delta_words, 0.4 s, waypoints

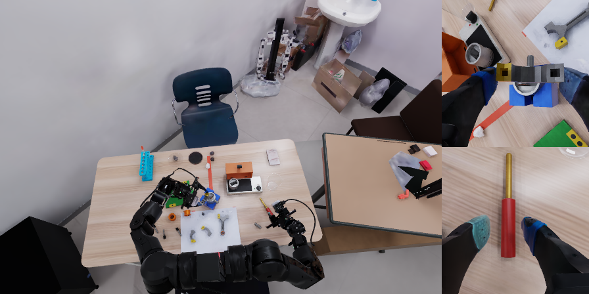R 233 1197 303, -32 76 57, 88 0 48, 30. L -104 1094 345, 78 62 -9, -46 47 -75, 58. Camera 1251, -2 87 50, 100 2 0

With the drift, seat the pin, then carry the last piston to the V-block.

R left 5 down 14 away 5 tipaway 0 open 5 L left 1 down 6 away 2 tipaway 0 close 40
